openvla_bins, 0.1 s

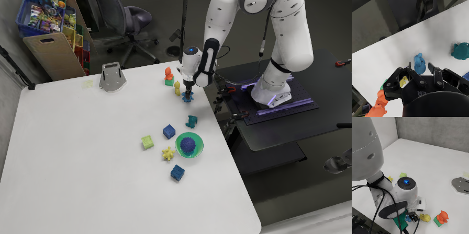R 81 -143 1245, 2 53 85, -15 84 -52, 61. Camera 1040, 0 -54 -84

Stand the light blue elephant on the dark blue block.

128 128 128 128 128 128 179
